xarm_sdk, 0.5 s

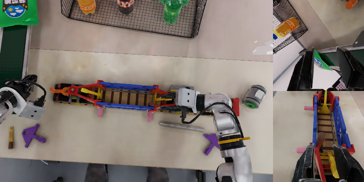R 305 -108 111, 7 87 -48, 100 -5 6, 25. L 343 287 169, 69 -16 -71, -50 61 -62, 30. Camera 139 -29 850, 26 1 -97, 3 -100 0
right.set_servo_cartesian([304.7, -107.5, 111.0, 173.0, -61.1, 93.1])
right.set_gripper_position(261)
left.set_servo_cartesian([342.5, 287.0, 168.6, -138.6, 19.6, -124.3])
left.set_gripper_position(309)

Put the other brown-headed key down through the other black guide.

right.set_servo_cartesian([304.7, -107.7, 111.2, 173.0, -61.1, 93.1])
right.set_gripper_position(265)
left.set_servo_cartesian([227.9, 355.4, 125.5, -167.0, 21.7, -158.5])
left.set_gripper_position(316)
